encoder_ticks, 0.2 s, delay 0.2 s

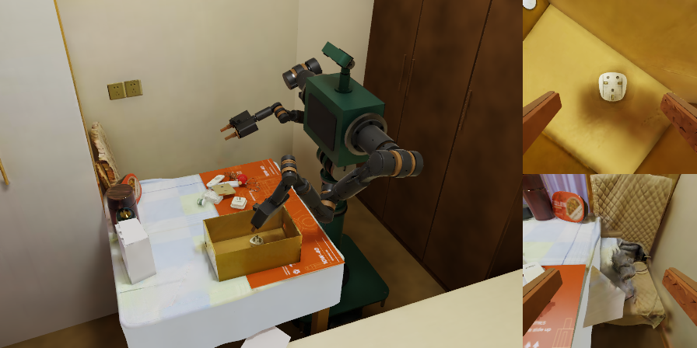R joints 69 -87 70 137 -28 -51 -158, 356 -438 152, 93 -3 -36, -3 -100 1, 72. L joints -103 -125 116 -127 18 130 39, 412 198 118, 25 -35 -90, -83 -56 -1, 72. Camera 873 1473 1270, -28 -78 -56, -94 34 0
2836,1061,2849,3602,1729,1470,250,72,873,631,3368,600,2250,3532,2495,72

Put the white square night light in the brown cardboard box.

2836,1061,2849,3602,1729,1470,250,72,794,564,3499,691,2396,3510,2361,72
